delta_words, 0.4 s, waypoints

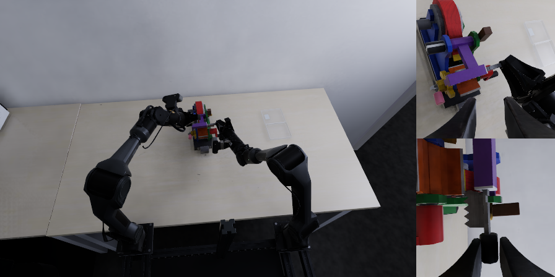R 43 866 630, -44 21 87, -2 -97 22, 15. L -75 758 573, 49 73 48, 87 -45 -21, 26. Camera 1005, -1 84 54, 100 1 0

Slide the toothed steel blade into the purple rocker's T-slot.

R left 3 tipaway 0 close 15 L tipaway 0 close 1
